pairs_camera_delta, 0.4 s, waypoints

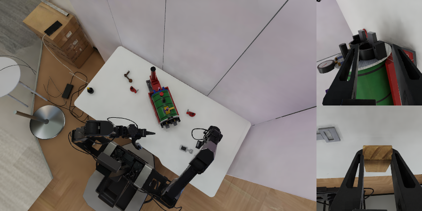R 291 307 1226, -5 59 81, 92 35 -20, 29. L -41 182 1199, 88 11 45, -47 15 87, 39. Camera 1323, 0 -26 -97

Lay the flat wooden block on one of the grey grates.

R: position x=-46 y=-27 z=-14 rotation rx=+3.8 ry=+10.3 rz=+28.2 grip=-29 | L: position x=+0 y=+0 z=+0 grip=+1
